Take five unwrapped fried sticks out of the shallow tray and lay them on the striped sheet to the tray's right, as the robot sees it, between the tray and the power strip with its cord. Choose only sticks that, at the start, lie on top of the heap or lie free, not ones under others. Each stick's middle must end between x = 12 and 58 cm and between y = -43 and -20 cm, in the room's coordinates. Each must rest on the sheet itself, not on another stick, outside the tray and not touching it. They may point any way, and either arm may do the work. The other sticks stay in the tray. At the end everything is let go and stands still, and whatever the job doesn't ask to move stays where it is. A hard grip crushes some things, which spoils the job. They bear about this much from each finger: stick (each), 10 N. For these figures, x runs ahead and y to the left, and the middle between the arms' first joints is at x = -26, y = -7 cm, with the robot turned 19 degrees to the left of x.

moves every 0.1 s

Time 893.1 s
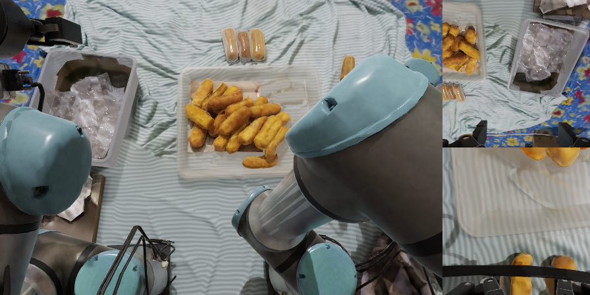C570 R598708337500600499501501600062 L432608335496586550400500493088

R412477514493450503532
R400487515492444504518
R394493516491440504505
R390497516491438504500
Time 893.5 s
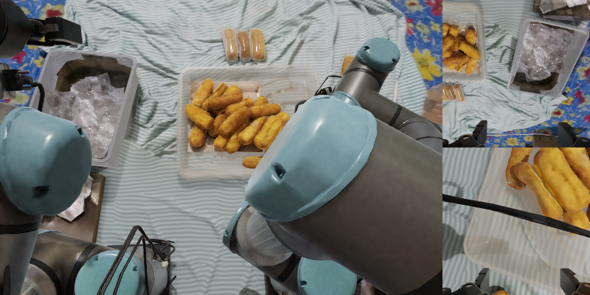C570 R575704341499600492459507591087 L432608335496586550400500493088

R388498517491437504500
R387500517491436504500
R387500517491436504500
R387500517491436504500
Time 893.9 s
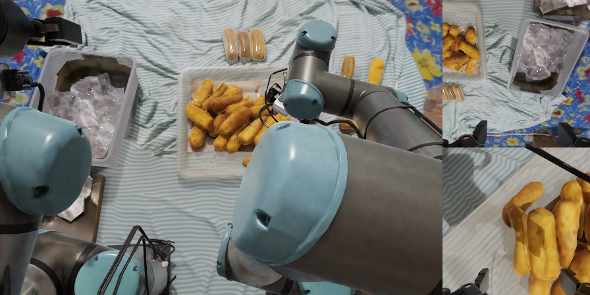C570 R549704345502599485418510557087 L432608335496586550400500493088

R387500516491436504500
R387500516491436504500
R387501517491436504500
R387501517491436504500
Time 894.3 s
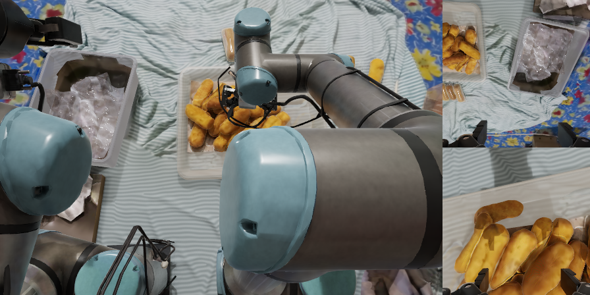C570 R522704349508598480401510506087 L432608335496586550400500493088

R387501517491437504500
R387501517491437504500
R396506516492441503500
R404512514492446503500
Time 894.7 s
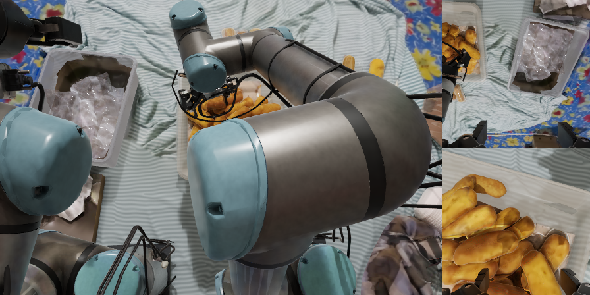C570 R495704353516597480410506456087 L432608335496586550400500493088

R427515510494459502500
R447517507495470502500
R468513504497482501500
R482509502498489501500
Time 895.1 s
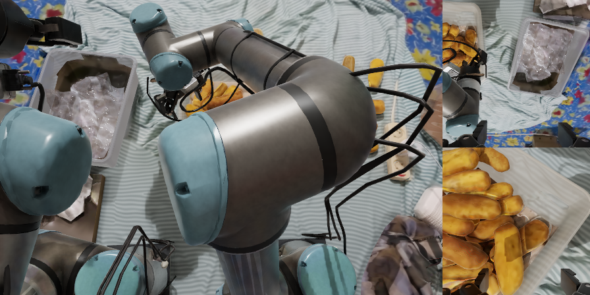C570 R481708355520596481426502432087 L432608335496586550400500493088

R491505501499495500500
R496503500
R498501500
hold
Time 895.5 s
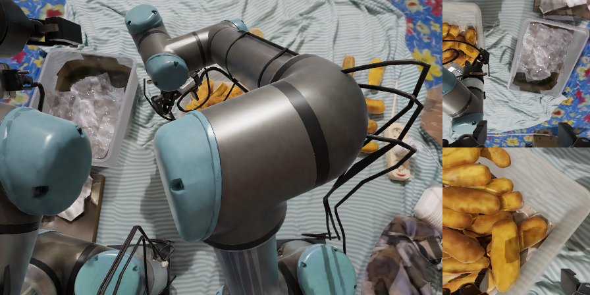C570 R479708355521596481429502430087 L432608335496586550400500493088

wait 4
R505499499500499500493
R509498498500499501493
R518496496500499501493
R525493495
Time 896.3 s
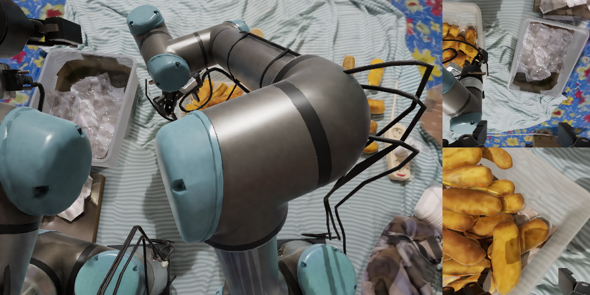C570 R481708355521596481429501429081 L432608335496586550400500493088

R530492494500499501500
R534492493
R533500493499499501478
R530507492499499501478
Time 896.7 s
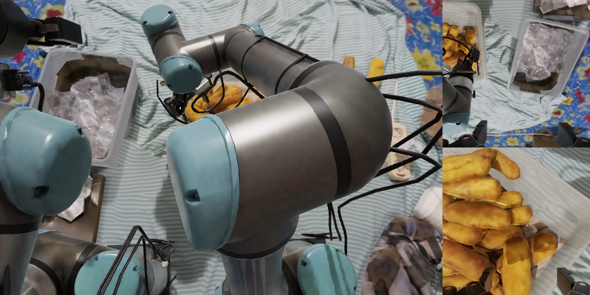C570 R488707353520596481430500429080 L432608335496586550400500493088

R524518492499499501478
R519527491
R514532491500500500488
R511535492
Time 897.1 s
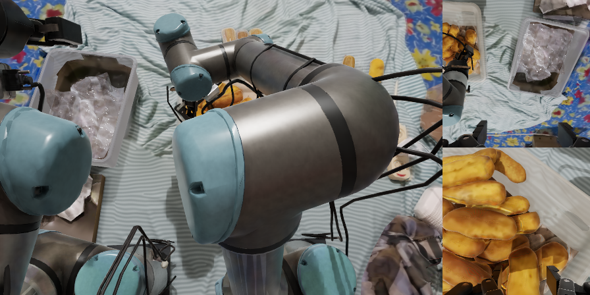C570 R493712351520596480430500428058 L432608335496586550400500493088

R508529493
R506522495
R504514496
R502509498
